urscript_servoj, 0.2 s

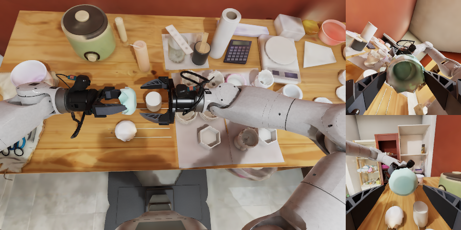R joints -164 47 132 -102 96 -37 38, 380 49 200, 0 100 -1, 100 0 -3, 89. L joints 14 -20 9 -93 -99 14 -66, 380 106 200, 0 -100 0, -77 -1 64, 85. Camera 146 1 721, 34 -7 -94, -3 -100 7
servoj([-2.8709, 0.8190, 2.2988, -1.7718, 1.6789, -0.6463, 0.6635]) # right
rq_move(2) # right
servoj([0.2498, -0.3574, 0.1614, -1.6213, -1.7344, 0.2410, -1.1579]) # left
rq_move(13) # left

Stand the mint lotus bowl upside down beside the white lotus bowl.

servoj([-2.8712, 0.8385, 2.3032, -1.7718, 1.6838, -0.6457, 0.6457]) # right
rq_move(0) # right
servoj([0.2499, -0.3592, 0.1607, -1.6179, -1.7349, 0.2413, -1.1608]) # left
rq_move(76) # left
